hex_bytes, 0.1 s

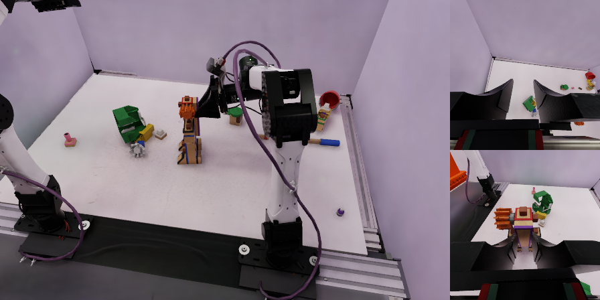R -79 537 705, -99 15 -6, -6 3 100, 31. L -430 285 855, 19 26 95, 97 -18 -14, 48. Camera 727, 0 71 70, 100 0 0

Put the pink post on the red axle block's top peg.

800800800800800800CA17A27607F784981B8417E2
